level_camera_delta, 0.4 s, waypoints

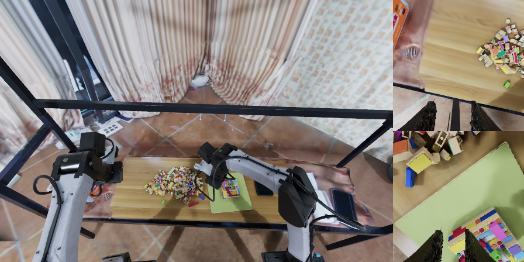R 90 751 354, -4 100 5, 53 -2 85, 21. L -295 593 306, -6 93 36, 98 0 18, 31. Camera 843, 1 74 67, 100 -1 0

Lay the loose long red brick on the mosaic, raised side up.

R439509458497435493501 L500500500500500500499
